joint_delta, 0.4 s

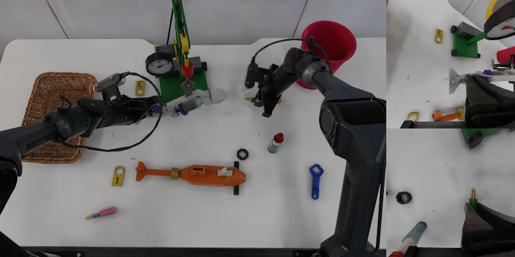R joints 4 132 -95 17 50 -83, 464 -217 44, 9 26 -96, 97 -24 2, 15. L joints -21 105 -53 -68 12 29, 390 110 133, 49 -39 -78, 12 -86 50, 6. Camera -8 -24 853, 43 1 -90, -1 -100 -2

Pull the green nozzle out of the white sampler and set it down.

R495546480497486508485 L500500500500500500494
